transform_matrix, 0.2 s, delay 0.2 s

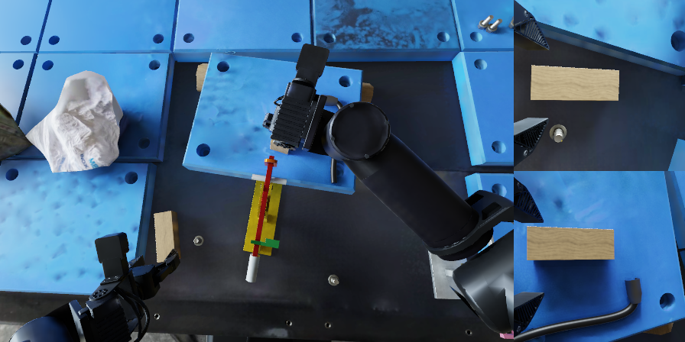R 410 -37 172, 27 -8 -96, -30 -95 0, 80. L 97 302 53, 34 7 -94, 22 -98 0, 80. Camera 161 19 764, 24 4 -97, 4 -100 -4
right matrix: 0.914 -0.297 0.275 0.410 -0.286 -0.955 -0.083 -0.037 0.287 -0.002 -0.958 0.172; gripper: 0.080
left matrix: 0.916 0.221 0.336 0.097 0.208 -0.975 0.074 0.302 0.344 0.002 -0.939 0.053; gripper: 0.080

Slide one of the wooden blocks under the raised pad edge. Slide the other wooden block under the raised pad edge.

right matrix: 0.917 -0.297 0.267 0.411 -0.285 -0.955 -0.084 -0.016 0.280 0.001 -0.960 0.169
left matrix: 0.916 0.219 0.337 0.098 0.207 -0.976 0.073 0.302 0.345 0.002 -0.939 0.053
